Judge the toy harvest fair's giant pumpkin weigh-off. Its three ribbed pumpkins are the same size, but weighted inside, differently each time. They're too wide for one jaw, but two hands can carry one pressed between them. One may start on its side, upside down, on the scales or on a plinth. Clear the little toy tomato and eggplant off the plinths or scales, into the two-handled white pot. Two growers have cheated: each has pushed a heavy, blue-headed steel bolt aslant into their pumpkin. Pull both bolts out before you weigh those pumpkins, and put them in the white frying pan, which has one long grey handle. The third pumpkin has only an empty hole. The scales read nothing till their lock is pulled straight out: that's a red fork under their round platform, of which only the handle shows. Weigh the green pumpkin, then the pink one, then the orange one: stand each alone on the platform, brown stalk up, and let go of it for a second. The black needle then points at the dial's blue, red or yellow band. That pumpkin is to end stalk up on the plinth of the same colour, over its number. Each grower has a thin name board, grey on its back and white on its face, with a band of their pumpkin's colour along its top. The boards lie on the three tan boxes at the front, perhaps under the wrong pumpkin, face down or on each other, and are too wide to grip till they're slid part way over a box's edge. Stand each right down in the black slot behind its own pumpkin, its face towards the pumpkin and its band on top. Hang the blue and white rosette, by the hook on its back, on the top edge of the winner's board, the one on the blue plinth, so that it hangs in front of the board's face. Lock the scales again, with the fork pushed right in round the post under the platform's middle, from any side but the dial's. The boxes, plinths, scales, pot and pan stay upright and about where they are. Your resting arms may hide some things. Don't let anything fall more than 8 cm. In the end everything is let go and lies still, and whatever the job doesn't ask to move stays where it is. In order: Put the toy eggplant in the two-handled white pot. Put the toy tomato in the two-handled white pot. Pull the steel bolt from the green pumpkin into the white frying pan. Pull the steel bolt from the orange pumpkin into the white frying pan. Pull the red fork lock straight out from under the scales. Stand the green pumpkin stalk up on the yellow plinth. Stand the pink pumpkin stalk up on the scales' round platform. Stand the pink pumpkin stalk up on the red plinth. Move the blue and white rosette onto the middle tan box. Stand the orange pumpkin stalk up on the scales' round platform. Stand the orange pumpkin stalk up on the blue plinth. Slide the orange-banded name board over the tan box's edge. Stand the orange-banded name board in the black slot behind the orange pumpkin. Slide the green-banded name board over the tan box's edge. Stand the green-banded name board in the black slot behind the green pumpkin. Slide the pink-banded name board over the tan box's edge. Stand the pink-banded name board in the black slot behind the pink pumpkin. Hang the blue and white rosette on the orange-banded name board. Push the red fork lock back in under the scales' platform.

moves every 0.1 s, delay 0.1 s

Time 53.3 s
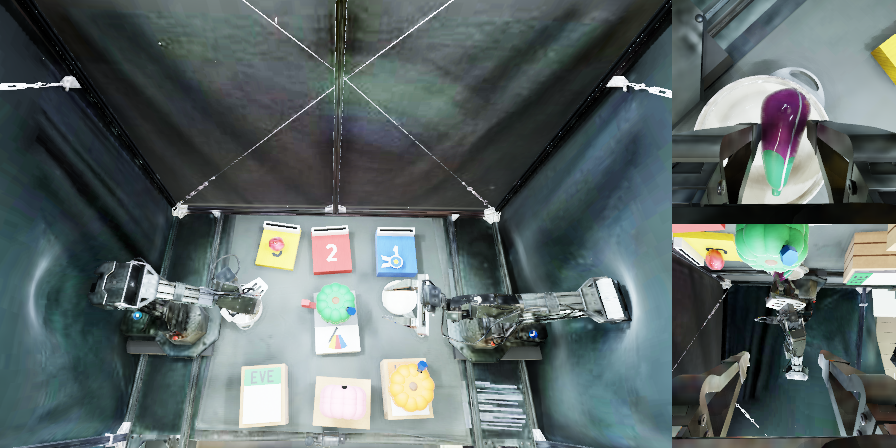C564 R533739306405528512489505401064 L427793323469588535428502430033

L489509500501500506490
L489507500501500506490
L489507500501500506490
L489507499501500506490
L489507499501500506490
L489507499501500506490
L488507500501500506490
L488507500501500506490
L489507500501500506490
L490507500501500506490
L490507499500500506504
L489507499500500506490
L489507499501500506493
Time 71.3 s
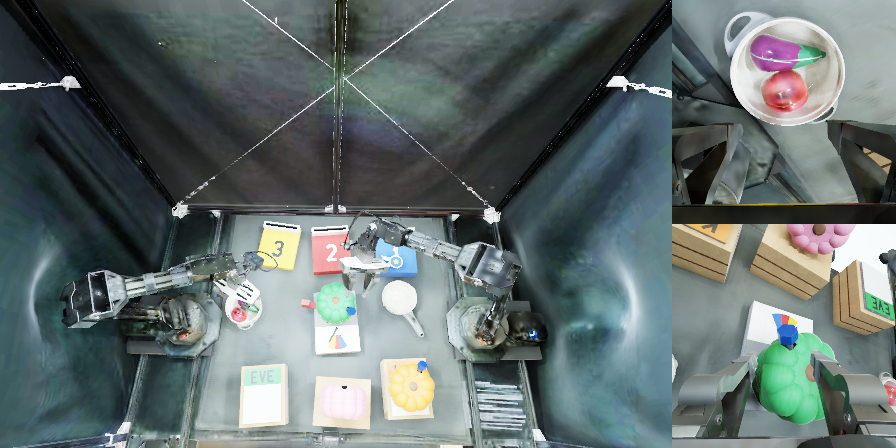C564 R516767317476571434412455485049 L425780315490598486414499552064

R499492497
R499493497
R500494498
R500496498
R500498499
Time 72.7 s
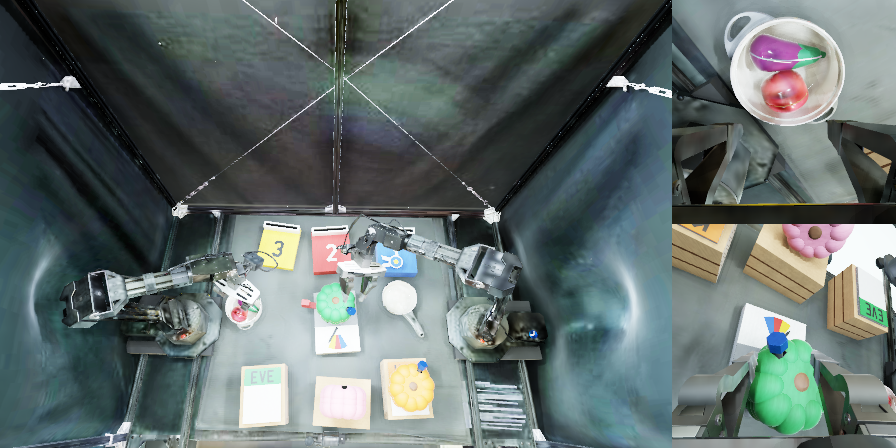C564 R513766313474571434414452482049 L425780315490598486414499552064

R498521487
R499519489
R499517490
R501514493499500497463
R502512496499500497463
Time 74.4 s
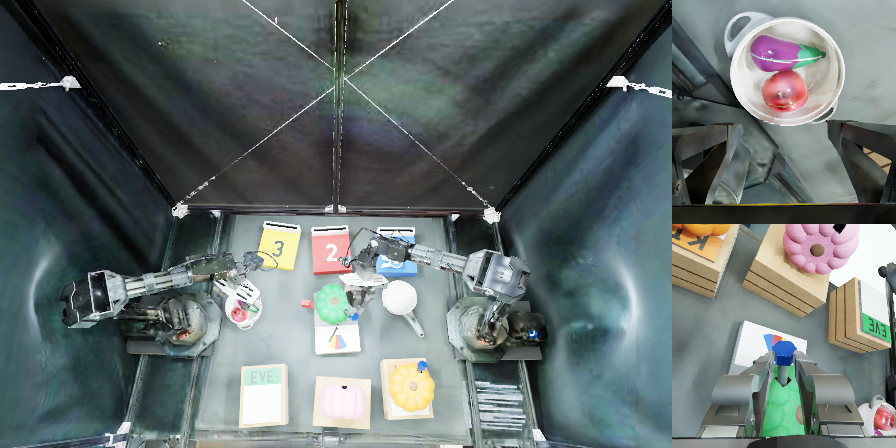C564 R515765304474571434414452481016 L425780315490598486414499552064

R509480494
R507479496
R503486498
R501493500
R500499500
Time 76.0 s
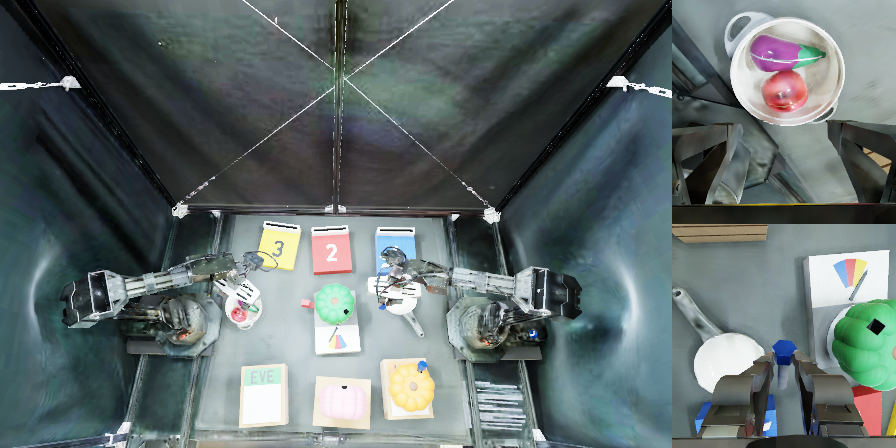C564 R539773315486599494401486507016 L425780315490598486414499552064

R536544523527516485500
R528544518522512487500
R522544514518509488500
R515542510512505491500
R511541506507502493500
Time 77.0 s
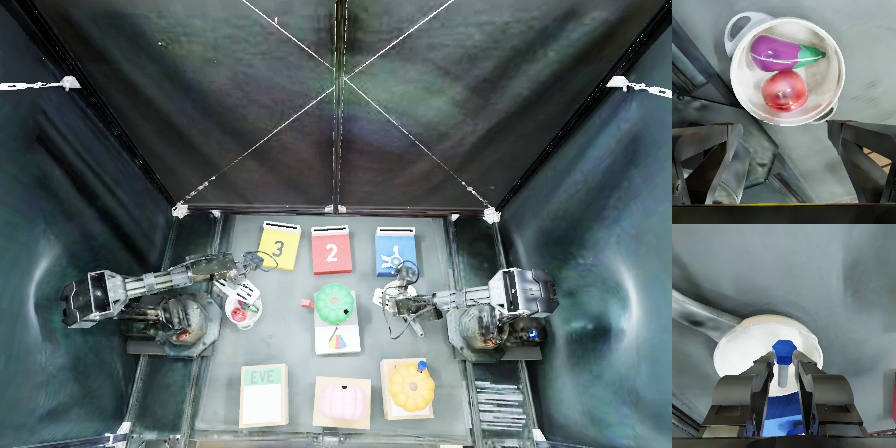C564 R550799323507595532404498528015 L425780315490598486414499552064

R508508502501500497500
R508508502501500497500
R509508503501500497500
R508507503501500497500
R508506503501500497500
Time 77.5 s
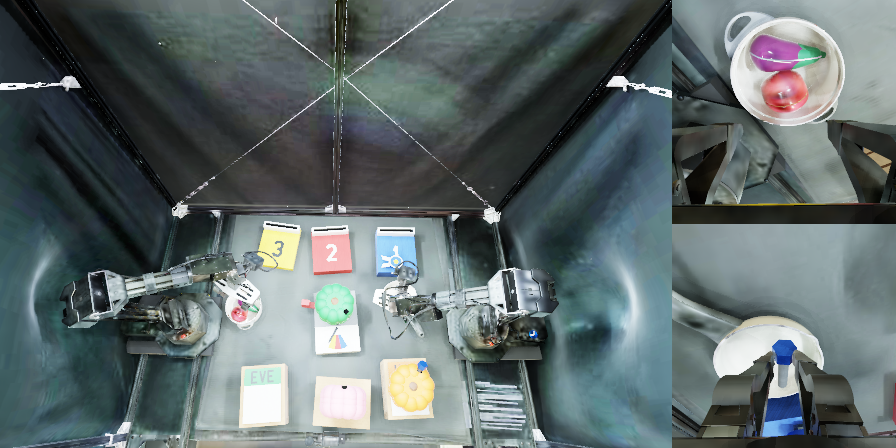C564 R550799323507595532404498528015 L425780315490598486414499552064

R508506503501500496500
R508507503501500496500
R507506502501500497500
R507506502501500497500
R507506503501500497500
R507506503501500497500
R507506503501500497500
R507506503501500497500
R507506503501500497500
R507506502501500497500
R505504502
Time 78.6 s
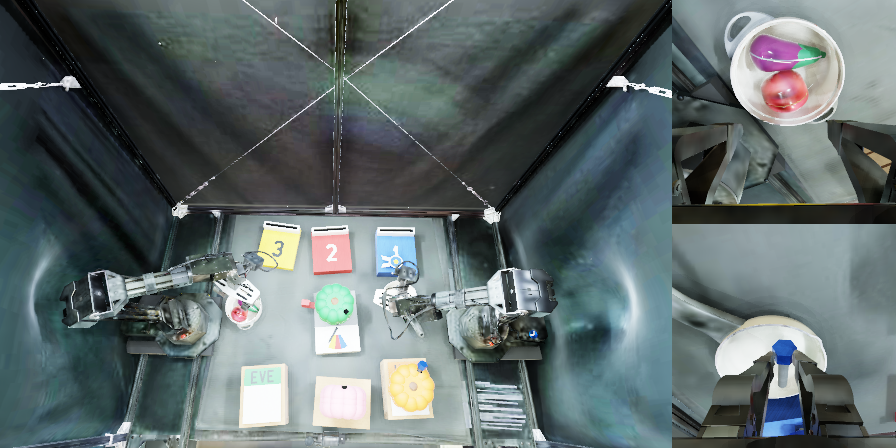C564 R551800323508594532404499528015 L425780315490598486414499552064

R503503501
R502502501
R502502500
R502502501
R502502501
R502502501
R502501501500501499518
R502501501500501499518
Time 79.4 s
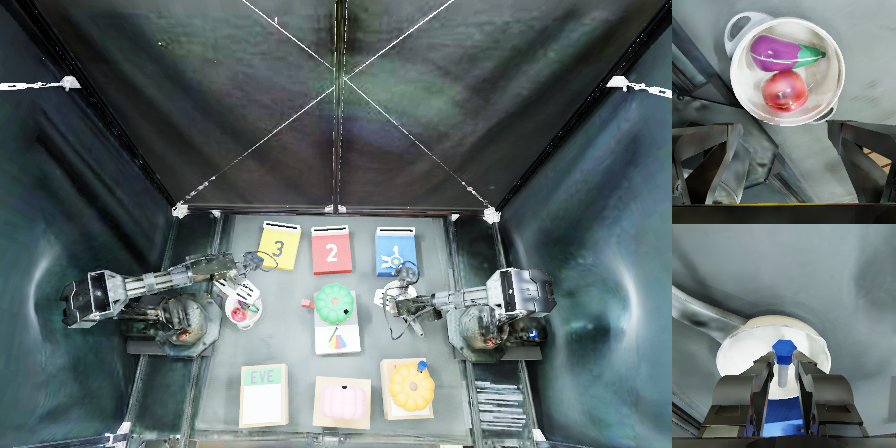C564 R552801323509594532404500527018 L425780315490598486414499552064

R501501500500500500511
hold
R501488499
R501475498
R499461496500497499500
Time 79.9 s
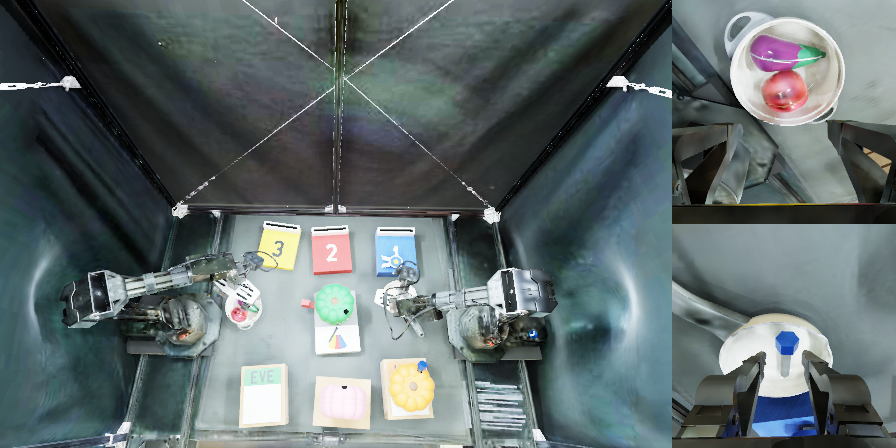C564 R553799323510594533404501528032 L425780315490598486414499552064

R496453494500493499500
R496452489499484496500
R497455485498476494500
R498460480498468491505
R499463475498464490505
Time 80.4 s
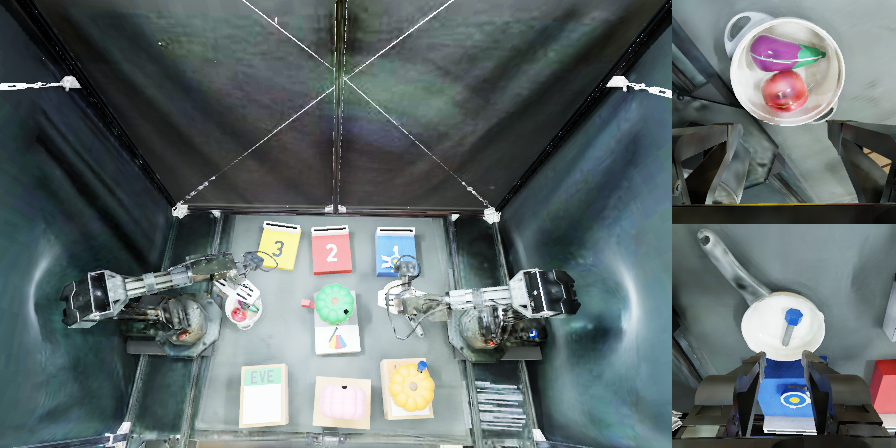C564 R553781320510594533401509506033 L425780315490598486414499552064

R501466471498461490506
R501468469498461490500
R501469467497460490500
R502471466497460489500
R501471465497460490505
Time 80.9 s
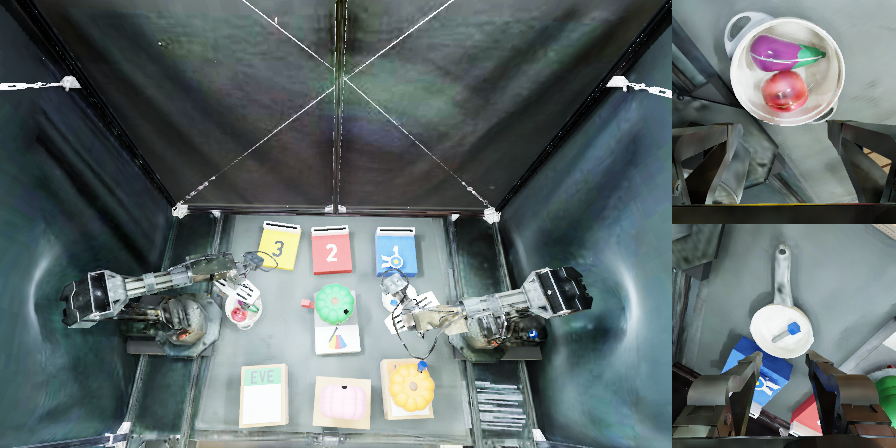C564 R555768308507594534419525447040 L425780315490598486414499552064

R502472464498461490505
R502473464498461490500
R502474463497460489500
R502474463497460489500
R503476463497461489500
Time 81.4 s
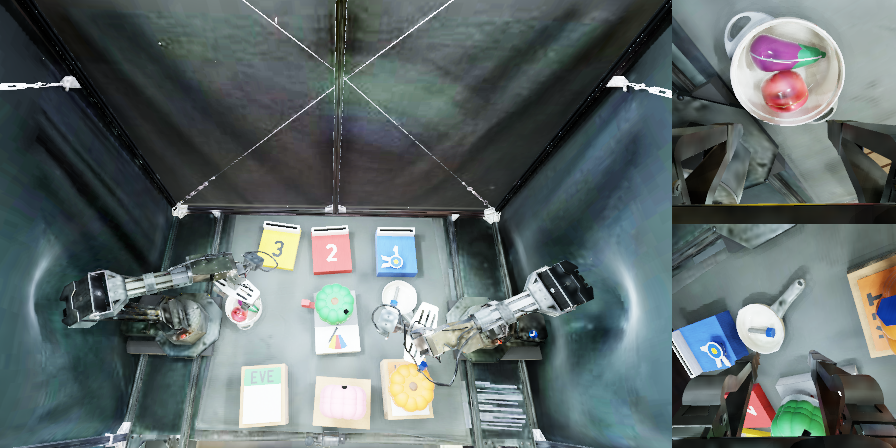C564 R557758293503594534471533410044 L425780315490598486414499552064

R503478464497461489500
R503479464497461489500
R503481464497460489500
R504483464496460489500
R504487466496460489500
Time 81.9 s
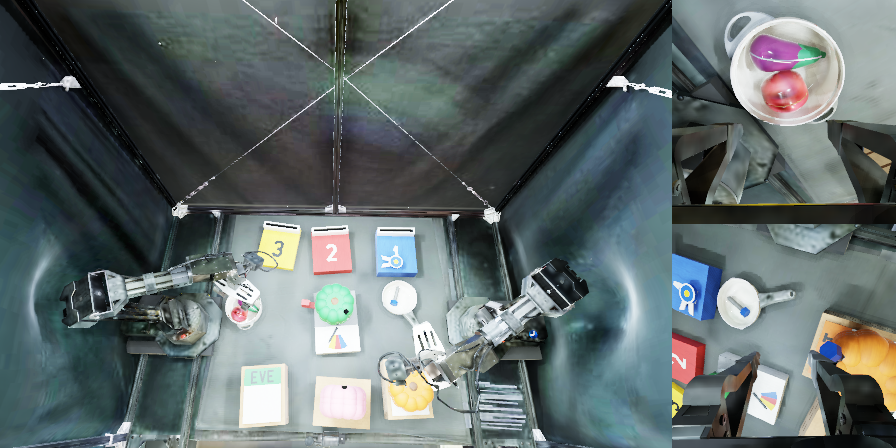C564 R559749279501595531535529411044 L425780315490598486414499552064

R503491468497461488500
R503501472497462489500
R502508476497464490500
R501515483497470492500
R502520489498476493500
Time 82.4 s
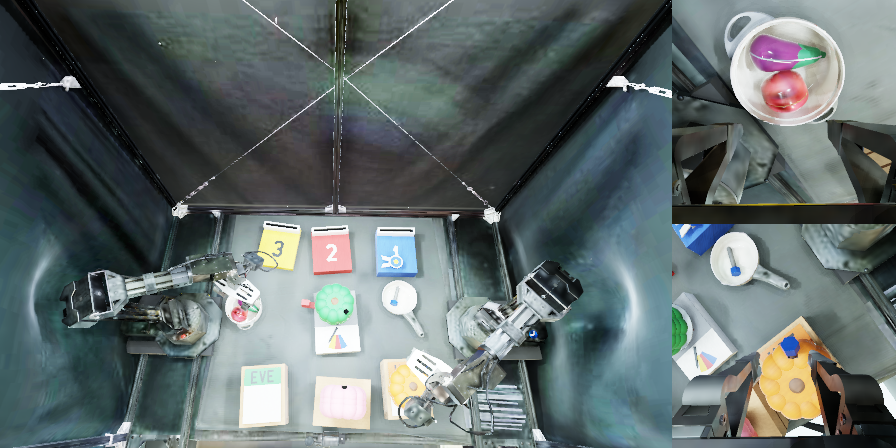C564 R560749268500596528583515446044 L425780315490598486414499552064

R501515494498487495500
R501508495499494497500
R501503497
R501502498
R501501498
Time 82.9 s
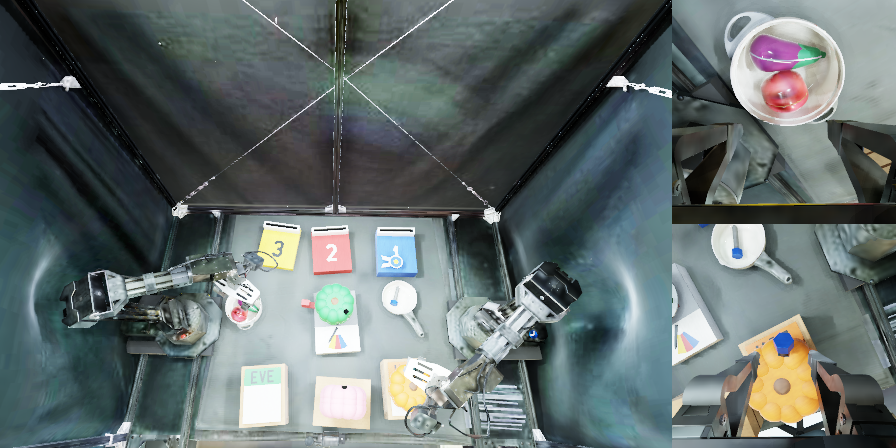C564 R560753267501596526591510459044 L425780315490598486414499552064

R501501497
R501501497
R501501498
R501501497
R501501497
R501501497
R501501498
R501501498
R501501497
R501501497
R501501497
R501501497
R501501497
R501500498
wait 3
R499510502
R499519504
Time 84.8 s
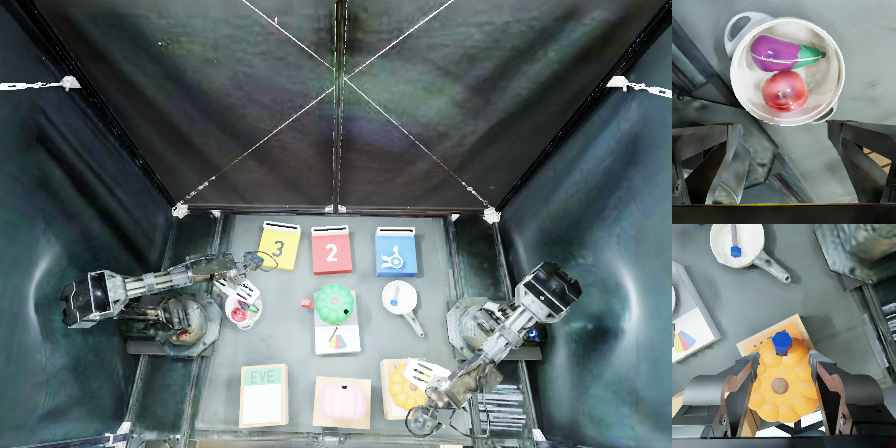C564 R561754266502597526591510460044 L425780315490598486414499552064

R498524507
R498526508
R498523509
R499519508
R498511506500502500467
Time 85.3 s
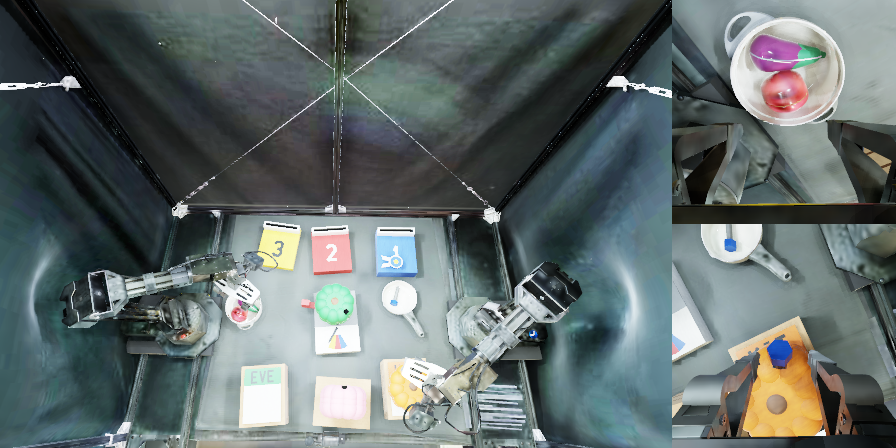C564 R561764268501597526591509461044 L425780315490598486414499552064

R498505505500501500467
R499502503500501500480
R499502503501501500489
R499502503501501500489
R499501503500501500489
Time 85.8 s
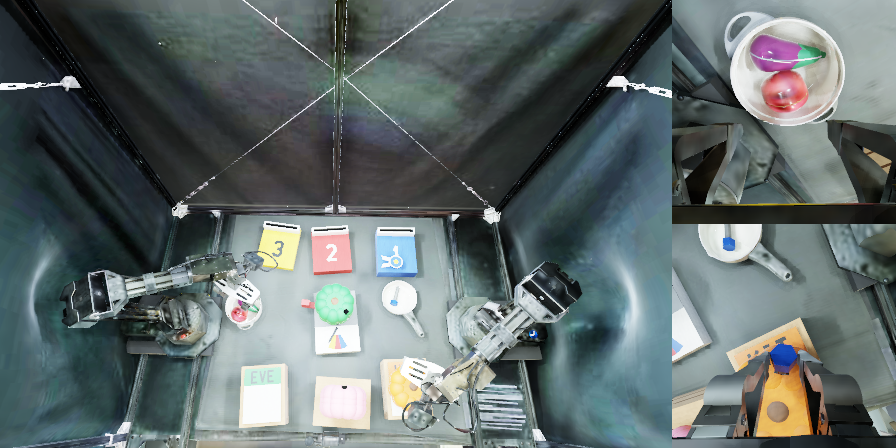C564 R561765268501597526591509461024 L425780315490598486414499552064

R501497506
R502494508
R504488512
R506484515
R506483516
R506482516
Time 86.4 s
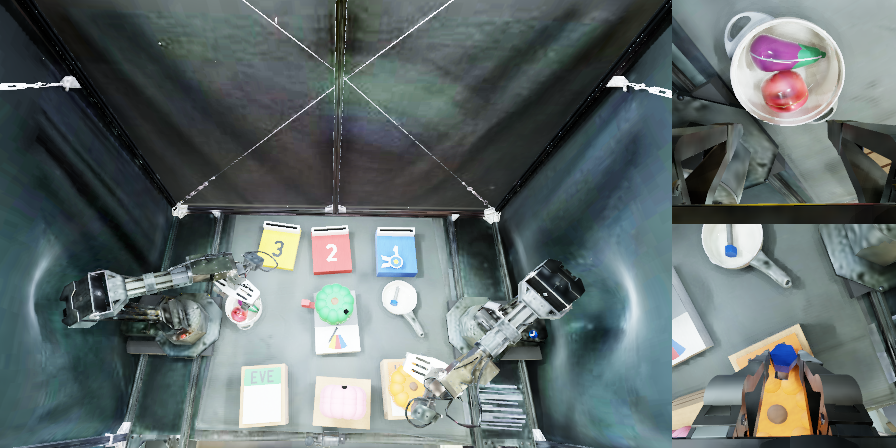C564 R562762271501597525592509461024 L425780315490598486414499552064

R505479515
R504476513
R502473509
R499471505
R497479503
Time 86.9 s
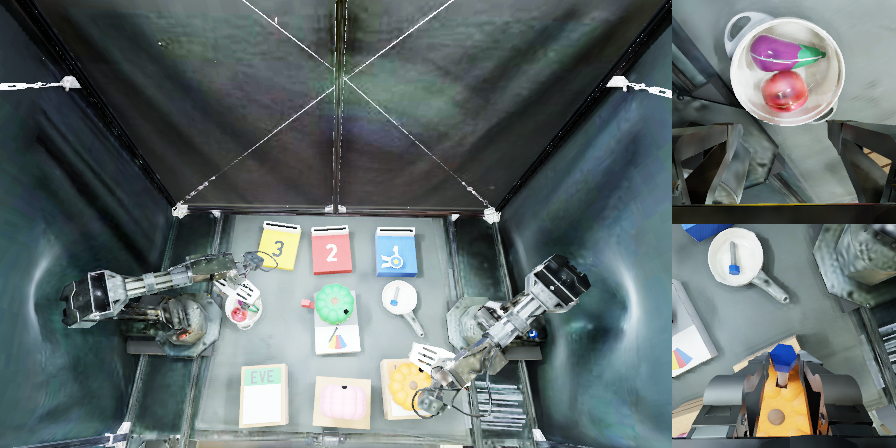C564 R565754276503597526592508461024 L425780315490598486414499552064

R497488502
R497494501
R496495501
R496495501
R497495502
R497495502
R497495502
R496495501
R496495501
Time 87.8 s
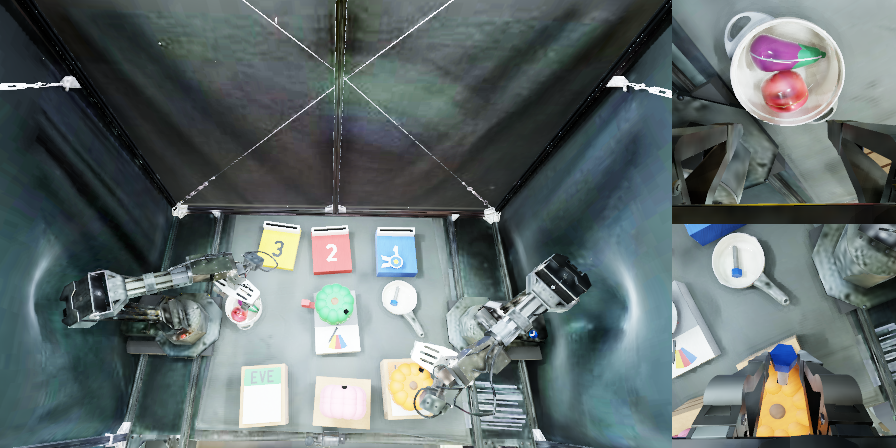C564 R566751276503597526592508461024 L425780315490598486414499552064

R498497501
R498498501
R498497501
R498497501
R498497501
R498497501
R498498501
R498497501
R498498501
R498498501
R498498501
R498498501
R498498501
R498497500
R498498499
hold
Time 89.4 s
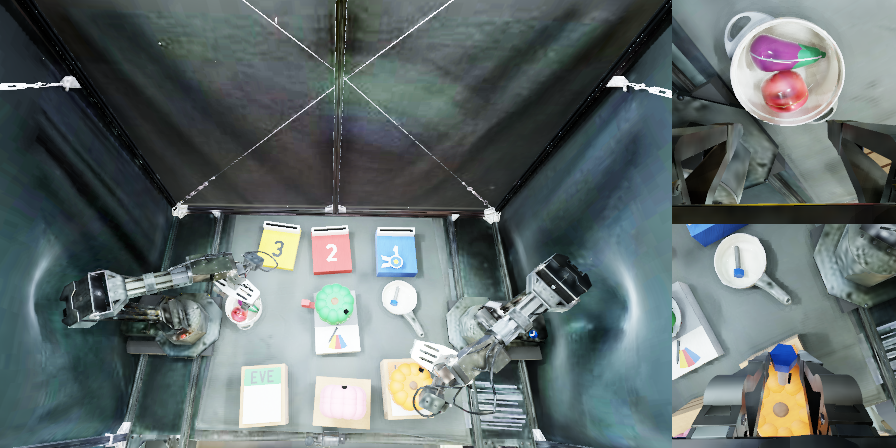C564 R565750276502597525591509460024 L425780315490598486414499552064

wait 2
R498498504500510505490
R498497509499520509490
R497502518498530513490
R496510525497535515490
R495521531497538516490
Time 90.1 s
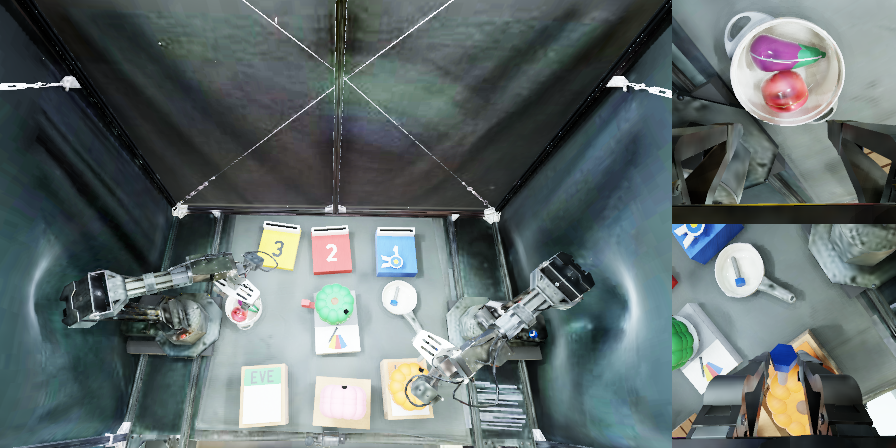C564 R564749280496597524576518438024 L425780315490598486414499552065

R495528534497539517490
R495533536497539517490
R495535537497539517490
R494537538498540516490
R494538539498540516490
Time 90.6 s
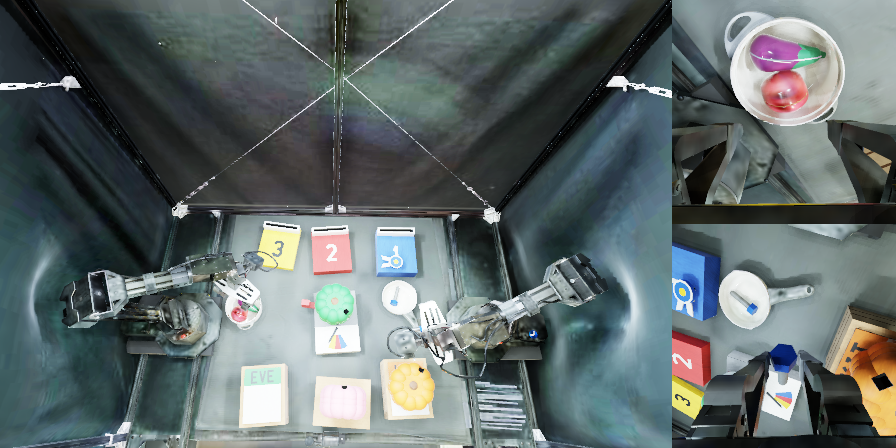C564 R560760295484596525518527406024 L425780315490598486414499552065

R495538538498539516490
R495538538498539517490
R495538537497538517490
R496539537497538516490
R497538534498538516490
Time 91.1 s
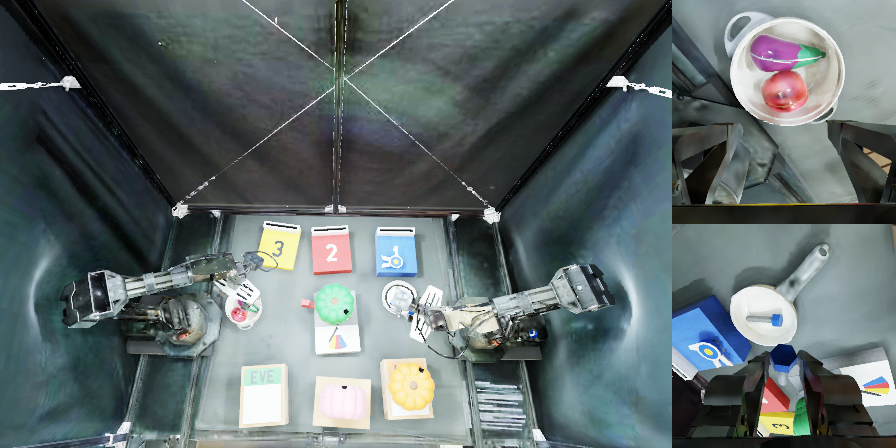C564 R557775311476591533452518414024 L425780315490598486414499552065

R498537530498537515490
R500536522499529511490
R502537516499523509490
R503537509500514504490
R505537504500506501490
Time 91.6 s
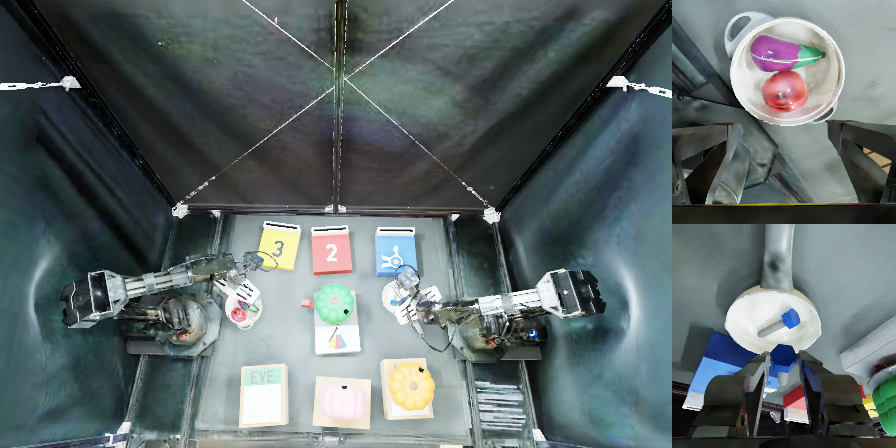C564 R555789322475587543414500449024 L425780315490598486414499552065

R506532502
R506527501
R507517501
R507510501
R507506501
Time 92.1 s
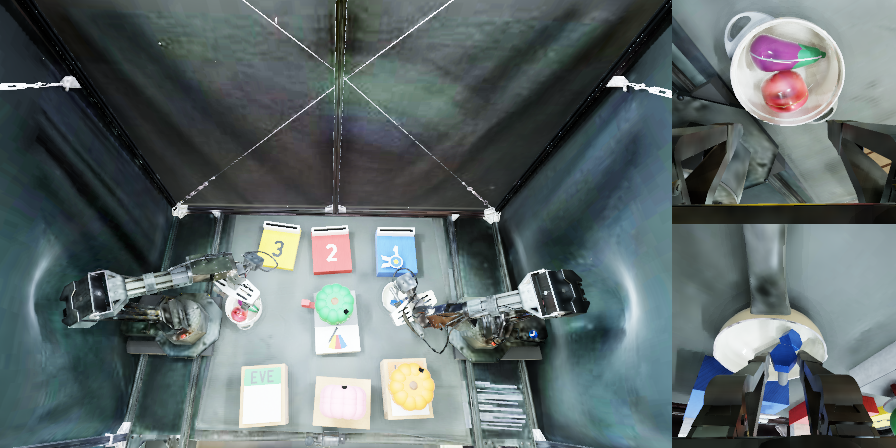C564 R554798322475586543412499452024 L425780315490598486414499552065

R508506502
R507505501
R508505501
R508505501
R507505501
R508505501
R507505501
R508505501
R507505501
R507505501
R508505501
R507505501
R507505501
R507505501
R507505501
R508505501
R508505501
R508505501
R508505501
R508505501
R506504501
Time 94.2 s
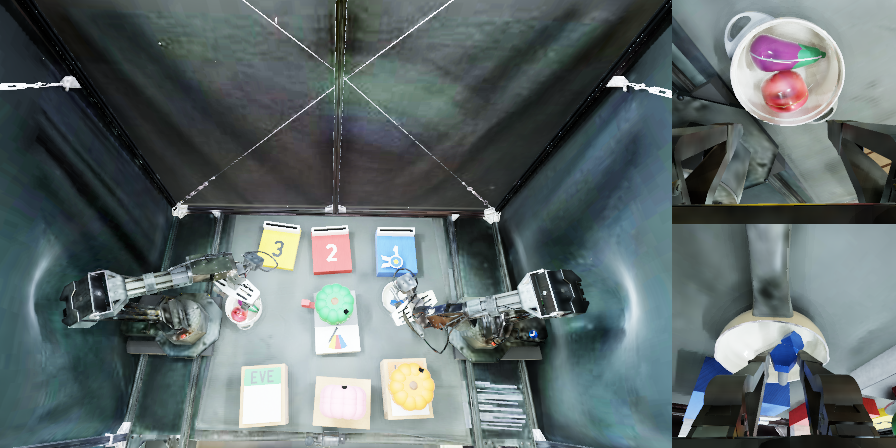C564 R555799322475587543413499452024 L425780315490598486414499552065

R503502501
R502501500
hold
hold
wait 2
R500500500500500500514 L514496501500494494500
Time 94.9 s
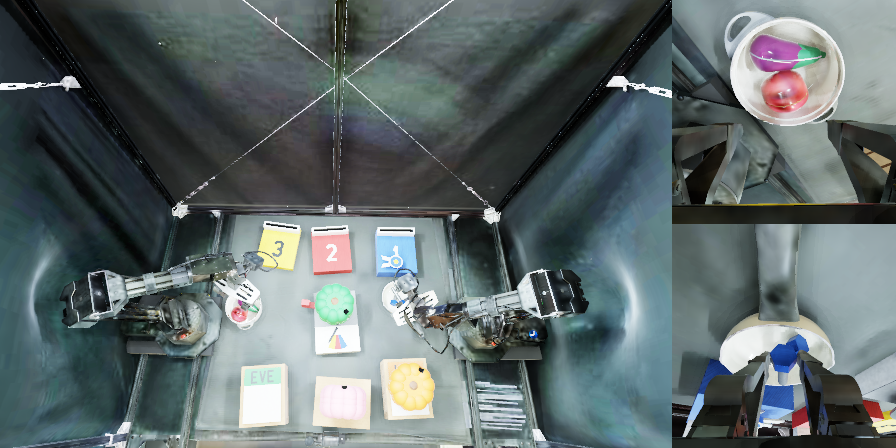C564 R556799322476587544412500452024 L425780315490598486414499552065

R500500500500500500511 L528492502500489489500
R500500500500500500507 L547490505501484485493
L560490506502481482493
R501491499 L567494506502482482491
R502482498 L570498504502484482494
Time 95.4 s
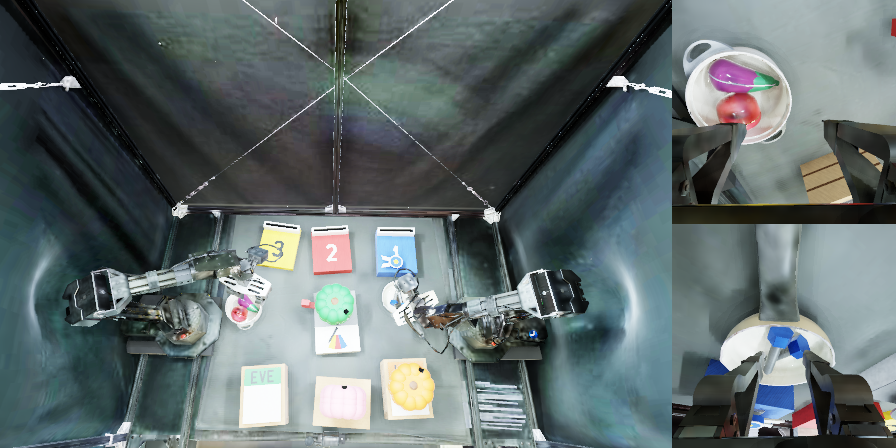C564 R556799323477587544412500452034 L441778317510599487406514532057

R501471496 L566504503502485483492
R498465494 L562508503502486484495
R497465492 L552514502501489487493
R497468492 L543519501501491489495
R496480494 L531521500501494491494
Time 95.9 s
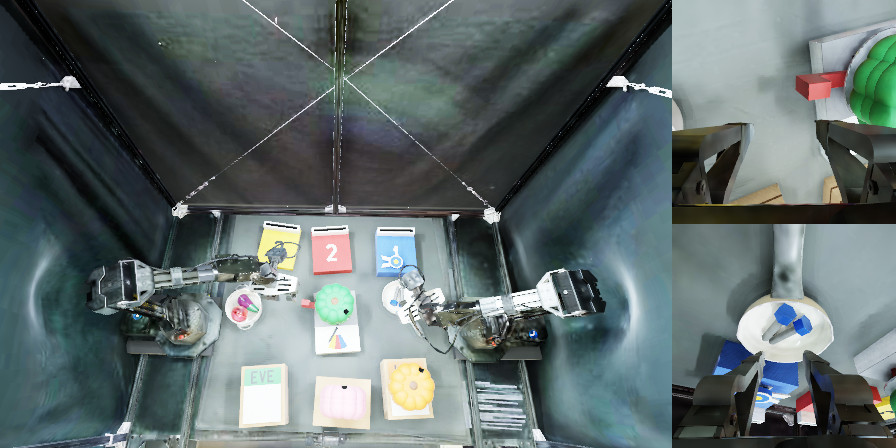C564 R559788322478587544412501453034 L466783319533594494406533511046

R495489496 L521521499501496493500
R495495497 L509514498501498497500
R494495497 L503506497
R494495498 L500501497
R493495497 L500500497
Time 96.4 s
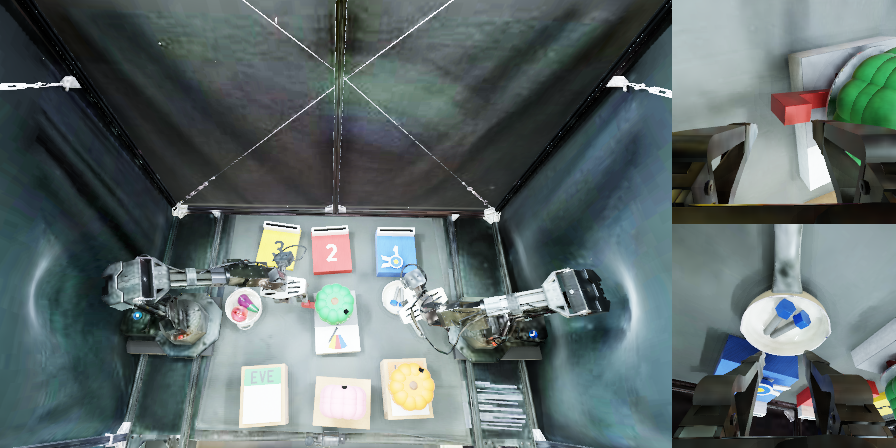C564 R559785321478587544411501454034 L473789319539592497408539506042

R494496497 L499500498
R494496498 L500499497
R494497497 L499499498
R494496498 L499499498
R494496498 L499500498
R494496498 L499500498
R494496498 L499499498
R495497498 L499500498
R494496498 L499499498
R494496498 L499499498
R494496498 L499500498
R494496498 L499500498
R495497498 L500499498
R494496498 L499500498
R495497498 L499499498
R494496497 L499499498
R495497498 L499499498
R494496498 L499499498
R494496498 L500499498
R495497498 L500499498
R495497498
R495497498
R494496498
R494496497 L502505499
R495497498 L506511499
R495497498 L506517499
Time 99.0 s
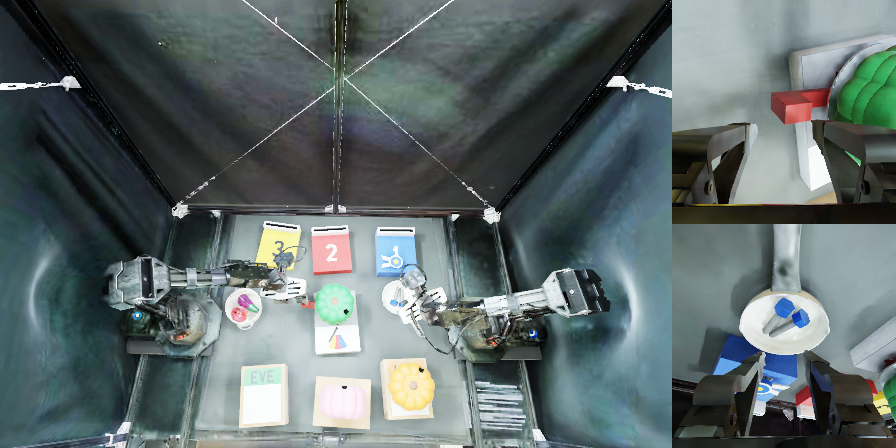C564 R559785321478587544412501453034 L473790319540592497408540506042

R496497498 L505519498500501501500
R495497498 L495513500500500507500
R496497498 L485509500501501512500
R496497498 L475507501501501517500
R496498498 L467506502501501520500
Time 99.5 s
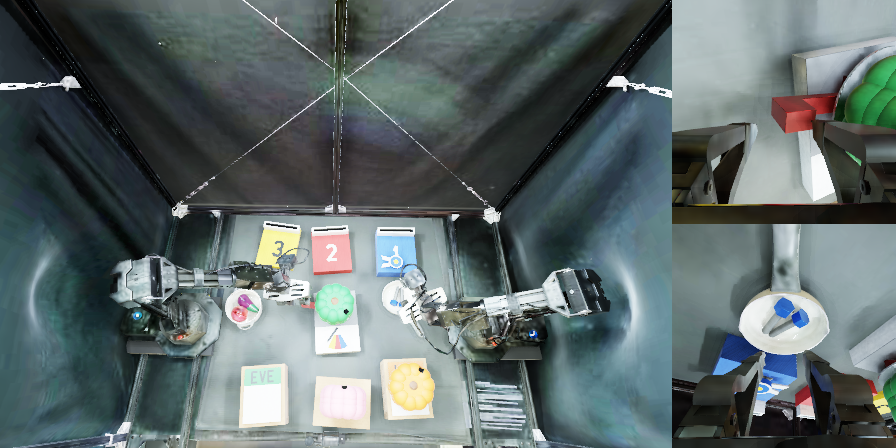C564 R559785321478587544412501453034 L474793319535594498407535506042

R496498498 L462506503501501522500
R496497498 L462505503501501522500
R495497498 L471506502501501517500
R496498498 L475506501501501515500
R496498498 L482500502501501511500
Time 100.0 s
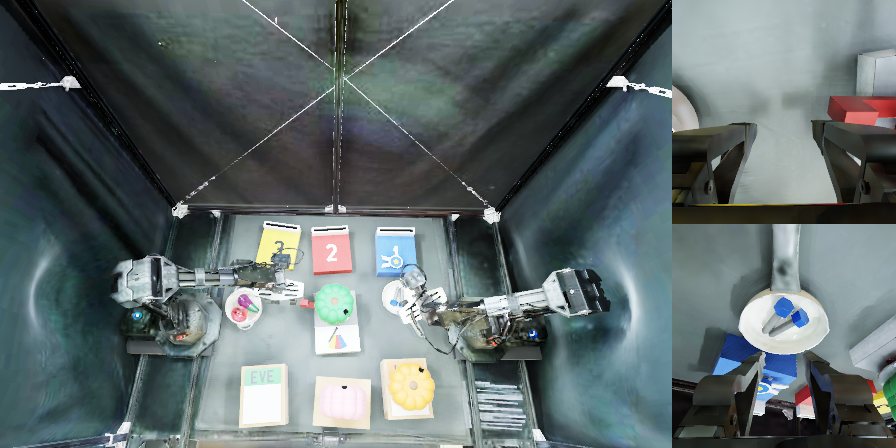C564 R558785321478587544412501453034 L461794319509600499401509507042

R496498498 L486498502501500509500
R496498498 L494498502501500505472
R496498498 L499498501500500502472
R497498498 L502498501500500501484
R496498498 L503498501
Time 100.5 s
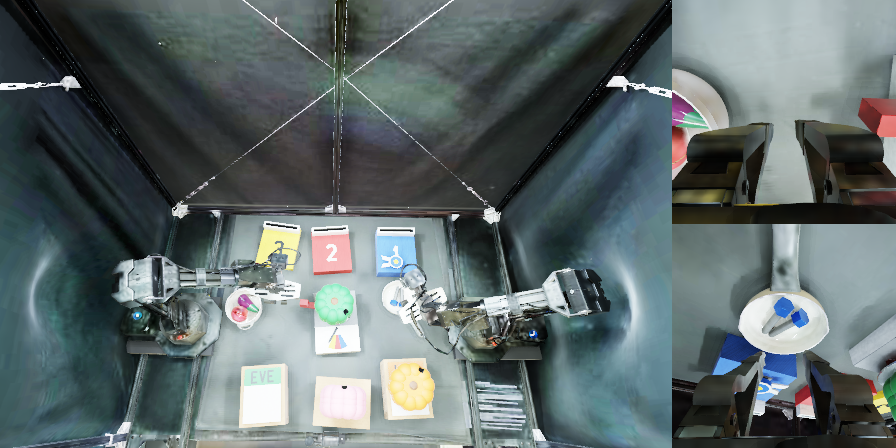C564 R558785321478587544412501453034 L456794320499600500400499508015

R496498498 L503498501
R496498498 L503498501
R496497498 L503499501
R496498498 L499498501
R496498498 L496498502
R496498498 L493497502
R496498498 L491497502
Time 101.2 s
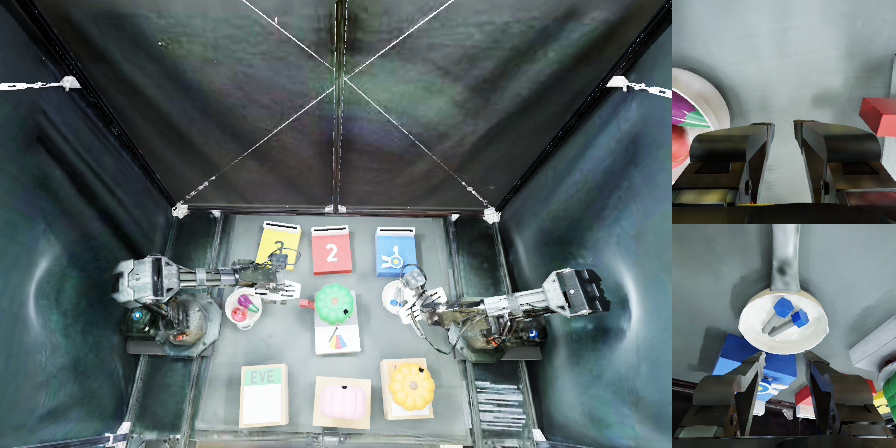C564 R558785321478587544412501453034 L455794320499600500400499508014

R496498498 L491497502
R496498498 L490498503
R496498498 L492498503
R496498498 L494499503
R497497499 L497499503
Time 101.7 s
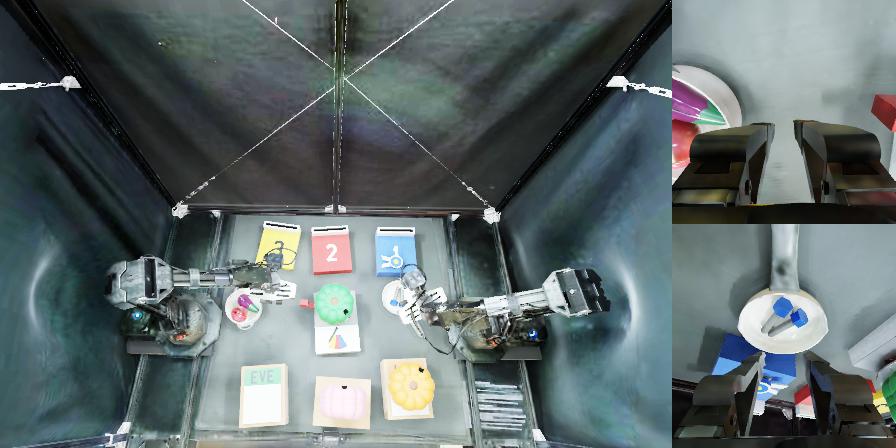C564 R558785321477587544412501453034 L452793319499600500400499508014

R497498499 L498499503
R497498499 L498500502
R497498499 L498500502
R497498499 L498499503
R497499499 L498499502
R497499499 L498500502
R498499499 L498500502
R499499499 L498500503
R498498500 L498500503
L498500502
R498499499 L499499502
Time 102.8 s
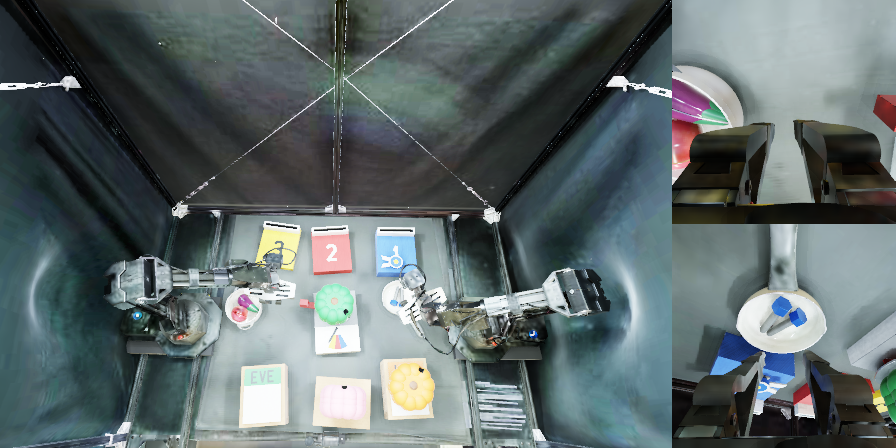C564 R558784321477587544412501453034 L452793320499600500400499508014

L498500502
L499499502
R498499499 L498500502
L498500502
L498500502
L499499502
L499499502
L499499502
L499499502
L499499502
L499499502
L499500502
L499500502
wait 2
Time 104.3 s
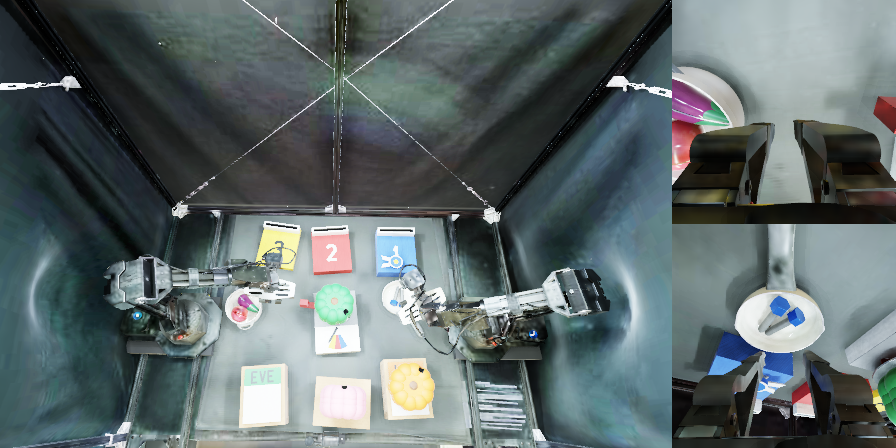C564 R557784320477587544412500452034 L452793320499600500400499508014

hold
L506486500500500498505
L513473499500500495505
L527469499499501492511
L537472498499501489509
L533480498499501491505
L532491497499501492509
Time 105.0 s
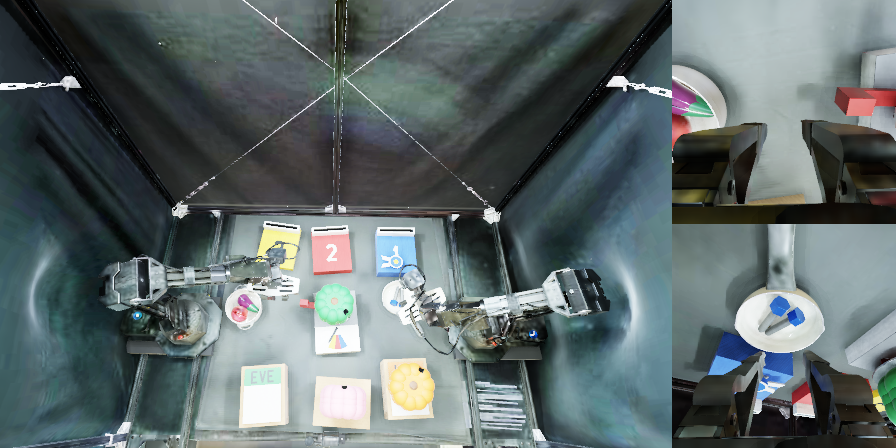C564 R557784320477587544412500452034 L459784320507600499401507507026

L531498497500502492508
L530501497500502492505
L526501496500502493500
L520500497499501495500
L517501497499501496506
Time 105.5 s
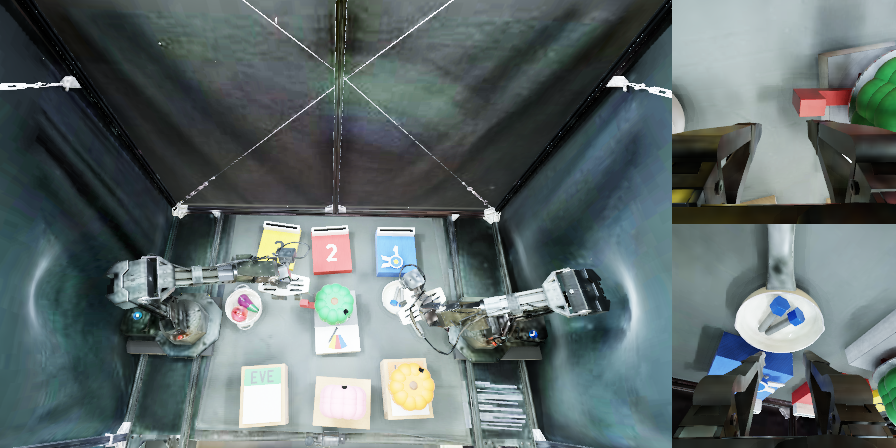C564 R557784320477587544412500452034 L468784320516599498402516508034

L515502497500501496506
L514502497500501496500
L513502497500501496500
L513503497500501497500
L513502497500502496500
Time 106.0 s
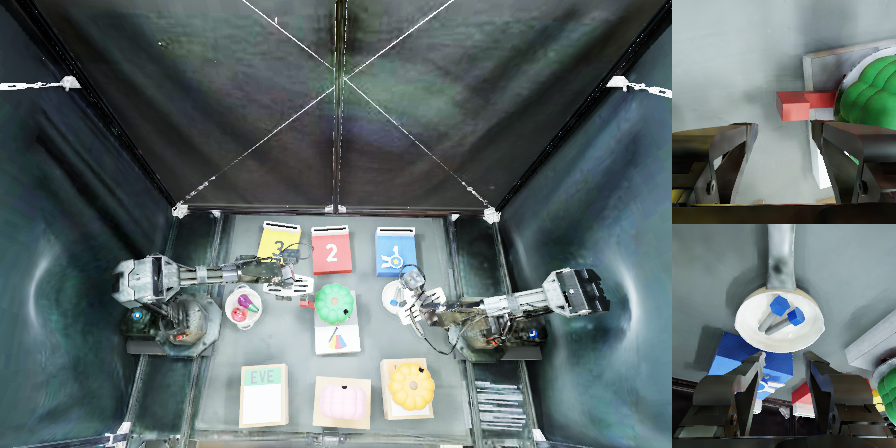C564 R557784320477587544412500452034 L472786320520598498402520508040

L512501496500502497500
L509500497
L507498497
L506497497
L506497497
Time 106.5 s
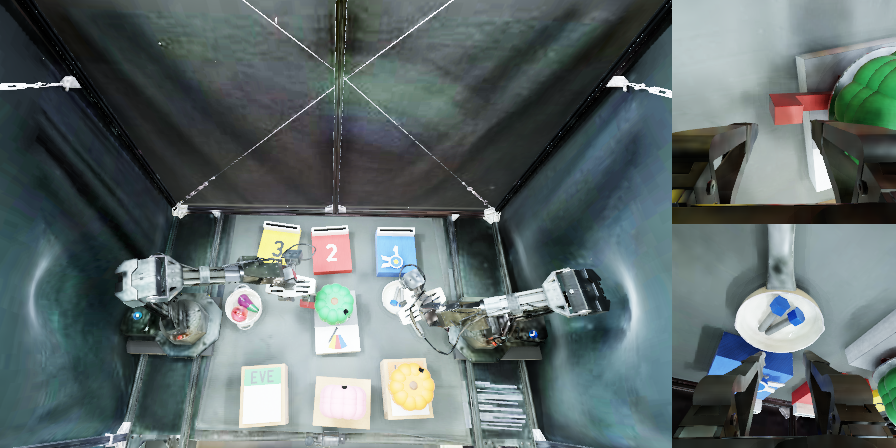C564 R557784320477587544412500452034 L474787320522598498403522509040

L506497497
L506497498
L506497497
L505498498
L504499498
L504499498
L504499498
L504498498
L503499499
L503499499
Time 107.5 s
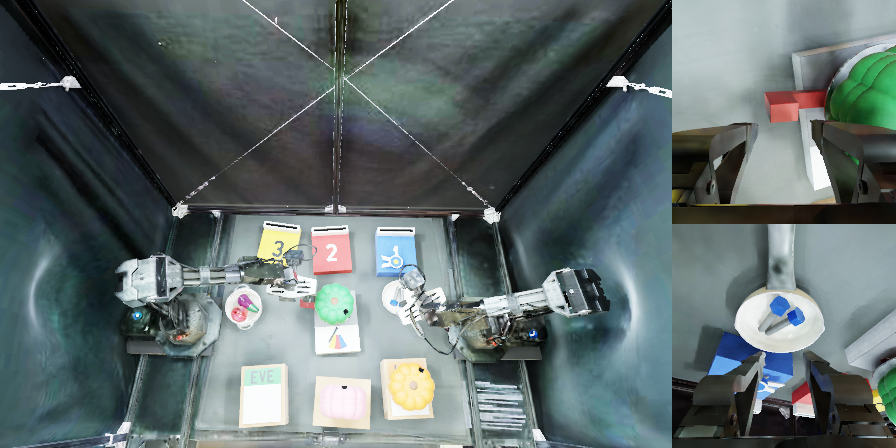C564 R557784320477587544412500452034 L475786319523597498403523510040

L503499499
L503499499
L503498499
L502499499
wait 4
L501505500
L501510500
L500516500
L498520500
L496521498
L496520499
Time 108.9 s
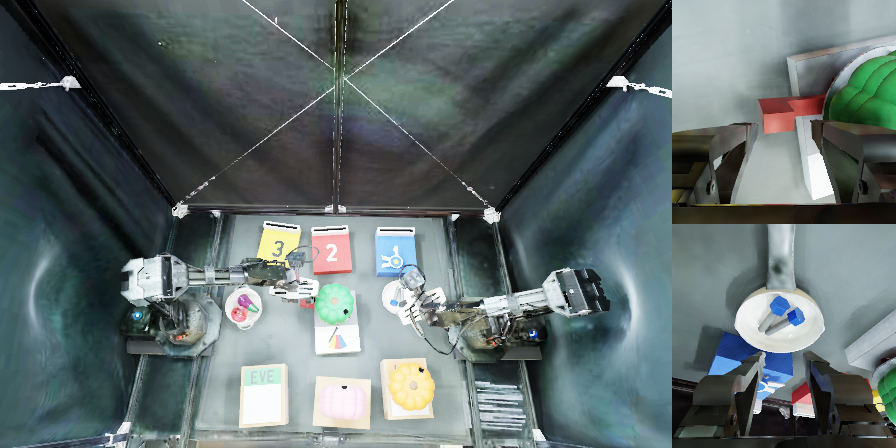C564 R557784320477587544412500452034 L477791319524597498403524510040

L495514499
L495508499
L489504499500500508500
L484502500501499515500
L481499501501499519500
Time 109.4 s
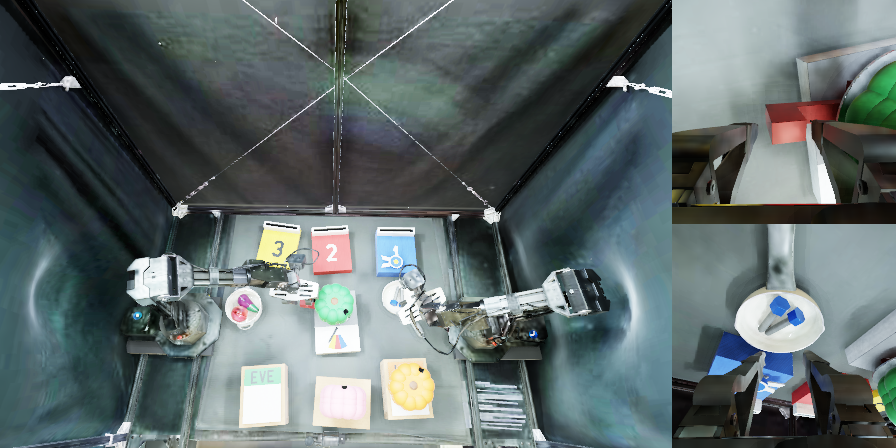C564 R557784320477587544412500452034 L475795319519598498402519510040

L479497502502500519500
L475498503501500513500
L473498504501500507500
L472498504501499503500
L469499505
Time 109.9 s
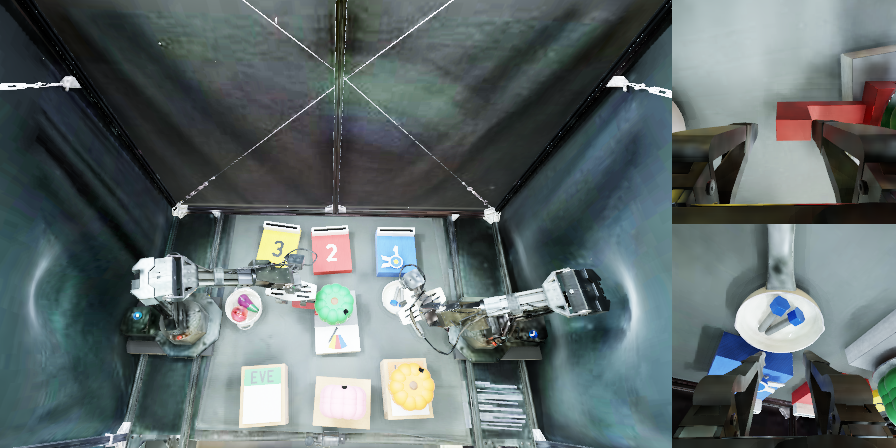C564 R557784320477587544412500452034 L467794319500600500401500511040

L477499505
L480500505
L479501504
L481500505
L487501504500499501473
